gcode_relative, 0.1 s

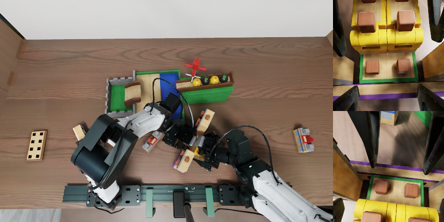R 173 -78 57, 30 72 -63, 93 -37 2, 89. L 203 -30 48, -33 -59 -74, -87 50 -1, 57. Camera 60 37 806, 34 2 -94, 0 -100 -2

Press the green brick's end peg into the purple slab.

T1 G91 G1 X-2.7 Y-4.2 Z3.0 A0.0 B0.3 C-0.2 S89.3
T2 G91 G1 X0.7 Y1.5 Z-0.1 A-0.1 B-0.2 C0.1 S56.1
